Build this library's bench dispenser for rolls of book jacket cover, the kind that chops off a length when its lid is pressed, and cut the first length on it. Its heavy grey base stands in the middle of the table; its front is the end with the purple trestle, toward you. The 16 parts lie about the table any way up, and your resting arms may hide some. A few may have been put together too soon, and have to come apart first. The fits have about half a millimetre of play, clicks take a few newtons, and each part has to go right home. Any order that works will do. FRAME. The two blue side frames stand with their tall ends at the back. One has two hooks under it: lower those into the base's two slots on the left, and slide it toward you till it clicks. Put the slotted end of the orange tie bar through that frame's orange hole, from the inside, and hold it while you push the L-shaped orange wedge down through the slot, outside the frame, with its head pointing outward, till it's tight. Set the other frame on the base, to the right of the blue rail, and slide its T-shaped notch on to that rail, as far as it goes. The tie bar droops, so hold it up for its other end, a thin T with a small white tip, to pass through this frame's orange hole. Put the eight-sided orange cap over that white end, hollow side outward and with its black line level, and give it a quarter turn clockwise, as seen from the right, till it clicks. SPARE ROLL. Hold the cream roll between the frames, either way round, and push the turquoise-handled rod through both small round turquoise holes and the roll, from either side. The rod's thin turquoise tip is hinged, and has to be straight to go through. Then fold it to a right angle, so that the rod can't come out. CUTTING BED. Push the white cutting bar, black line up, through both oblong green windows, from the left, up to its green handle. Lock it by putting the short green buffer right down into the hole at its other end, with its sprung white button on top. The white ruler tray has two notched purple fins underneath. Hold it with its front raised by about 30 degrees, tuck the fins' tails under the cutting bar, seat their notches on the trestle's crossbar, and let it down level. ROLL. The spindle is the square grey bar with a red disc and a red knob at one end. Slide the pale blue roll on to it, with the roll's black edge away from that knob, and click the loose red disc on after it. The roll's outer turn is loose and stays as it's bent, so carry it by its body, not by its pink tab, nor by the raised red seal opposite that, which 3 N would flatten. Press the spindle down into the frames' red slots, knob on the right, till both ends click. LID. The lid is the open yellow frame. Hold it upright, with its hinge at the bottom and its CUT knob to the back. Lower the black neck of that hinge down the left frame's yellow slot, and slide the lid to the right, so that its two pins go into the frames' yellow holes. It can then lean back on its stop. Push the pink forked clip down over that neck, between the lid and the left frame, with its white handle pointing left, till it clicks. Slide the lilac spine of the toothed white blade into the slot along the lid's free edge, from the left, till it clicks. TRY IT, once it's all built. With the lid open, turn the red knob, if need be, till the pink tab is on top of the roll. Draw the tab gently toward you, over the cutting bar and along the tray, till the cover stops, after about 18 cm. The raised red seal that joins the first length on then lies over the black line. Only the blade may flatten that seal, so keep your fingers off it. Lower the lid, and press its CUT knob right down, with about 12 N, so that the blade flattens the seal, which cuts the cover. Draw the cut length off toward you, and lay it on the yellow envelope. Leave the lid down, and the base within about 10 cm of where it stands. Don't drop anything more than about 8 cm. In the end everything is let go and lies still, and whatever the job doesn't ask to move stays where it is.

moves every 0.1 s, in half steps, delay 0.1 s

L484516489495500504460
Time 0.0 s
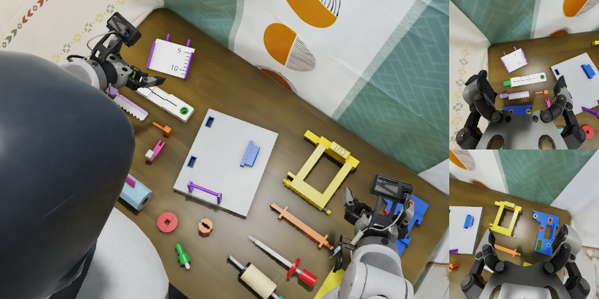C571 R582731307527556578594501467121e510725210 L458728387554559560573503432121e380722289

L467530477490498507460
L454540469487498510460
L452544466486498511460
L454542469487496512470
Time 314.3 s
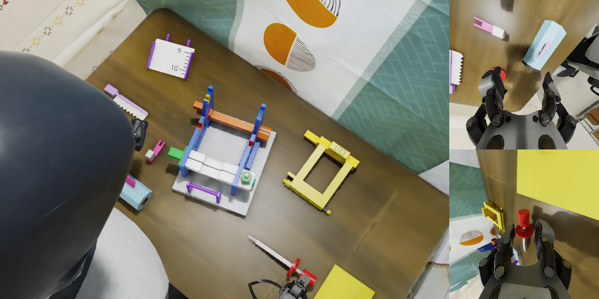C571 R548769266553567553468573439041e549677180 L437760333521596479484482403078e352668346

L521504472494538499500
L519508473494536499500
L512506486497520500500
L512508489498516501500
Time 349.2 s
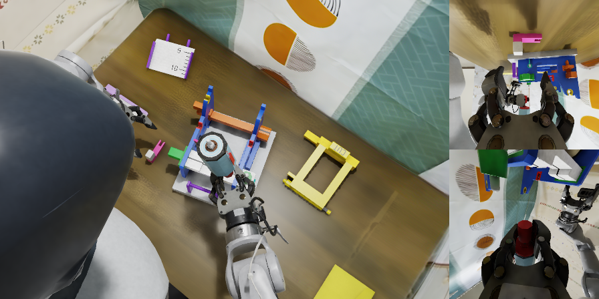C571 R502731327477516596405519474026e533707189 L452760347552581474545499589069e354665348

L438528521510496523500
L438526521510496523500
L442522519510496520500
L445518517509496518500
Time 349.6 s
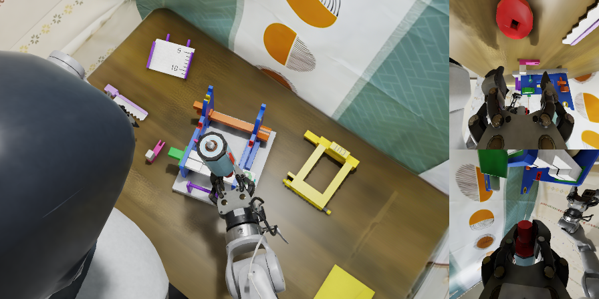C571 R502731327477516596405519474026e533707189 L439765351539590481543500590069e351664346

L452514516506498515500
L462510513505498514500
L474508509504498509500
L482504506502498506500
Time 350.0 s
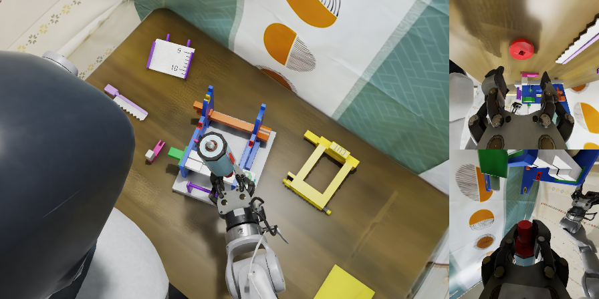C571 R502731327477516596405519474026e533707189 L432767354530594486542500591069e350662345

L480504507503498508500
L482504506502500506500
L485504504501500504500
L485504506502498506500
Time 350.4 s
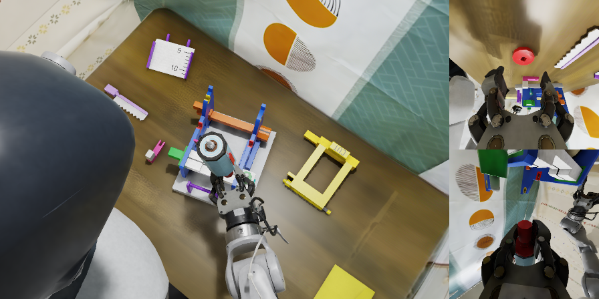C571 R502731327477516596405519474026e533707189 L428768354526596487542501591069e349662345

L483504508502498506500
L485502506502498503500
L488502504502500503500
L494502502
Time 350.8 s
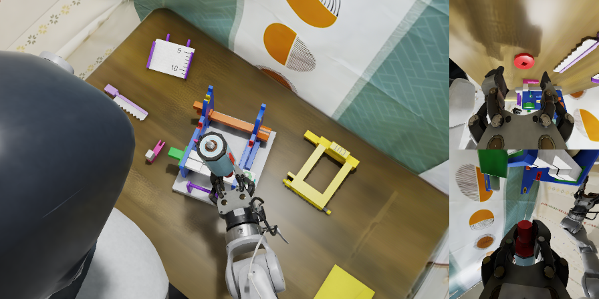C571 R502731327477516596405519474026e533707189 L425769355523597489541501591069e349662345

hold
hold
hold
L504516499
L507528500502498499500
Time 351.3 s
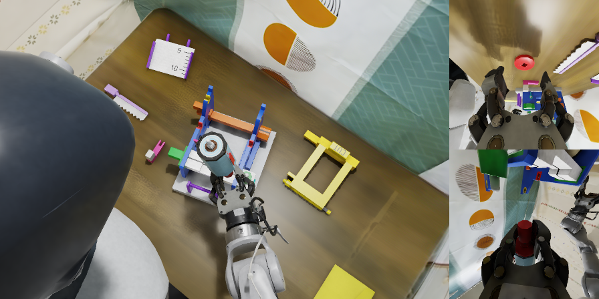C571 R502731327477516596405519474026e533707189 L426770356523597489541500591069e349662345

L505526496
L502522496
L503520498
L500520497
